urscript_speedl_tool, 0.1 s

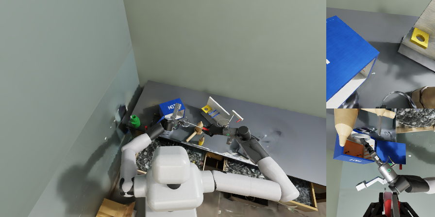R 259 1049 533, -77 50 39, -44 2 -90, 18. L 132 1253 707, 46 75 48, 86 -24 -46, 6. Camera 1340, -2 83 56, 100 2 0

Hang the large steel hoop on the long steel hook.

speedl(in_tool([0.000, 0.000, 0.000, 0.00, 0.00, 0.00]), a=5) # right
rq_move(255) # right
speedl(in_tool([-0.011, 0.063, -0.110, -1.26, 0.13, -1.28]), a=5) # left
rq_move(255) # left
